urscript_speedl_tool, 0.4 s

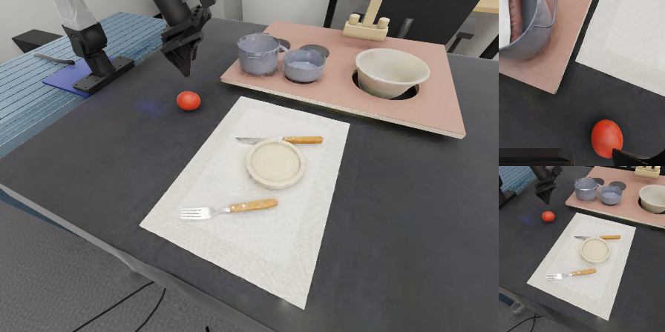R -161 267 523, 36 93 2, -5 3 -100, 74. Camera 373, -1 81 59, 100 2 0

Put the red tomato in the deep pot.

speedl(in_tool([-0.065, 0.034, 0.008, -0.01, 0.00, -0.01]), a=5)
rq_move(1)
